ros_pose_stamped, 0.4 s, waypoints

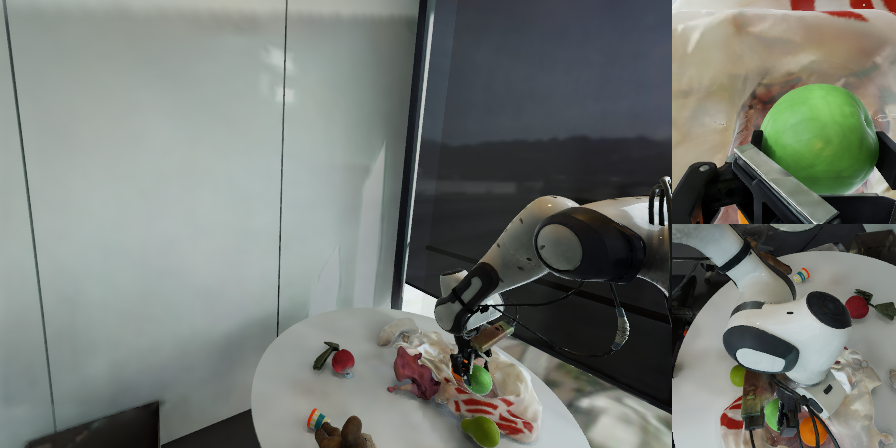R 569 -165 76, -18 -27 -95, -13 96 -25, 80. Camera 2 529 639, 94 -32 -14, -32 -95 7
pose: {position: {x: 0.5694, y: -0.1649, z: 0.0763}, orientation: {x: 0.051, y: -0.985, z: 0.133, w: 0.098}}
gripper: {position: 0.0797}

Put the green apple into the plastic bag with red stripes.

pose: {position: {x: 0.5791, y: -0.1654, z: 0.0638}, orientation: {x: 0.042, y: -0.987, z: 0.132, w: 0.081}}
gripper: {position: 0.0399}
